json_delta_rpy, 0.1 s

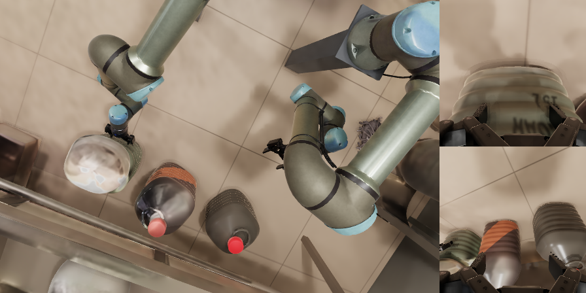R -479 -282 458, -62 30 -72, -43 -90 0, 87. L -761 374 129, -59 1 -81, -2 -100 1, 87. Camera -314 85 1531, -18 -14 -97, 43 -90 5

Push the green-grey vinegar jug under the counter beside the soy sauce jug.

{"left": {"position": {"x": -4.7, "y": 1.9, "z": 2.0}, "grip": 0.99}}
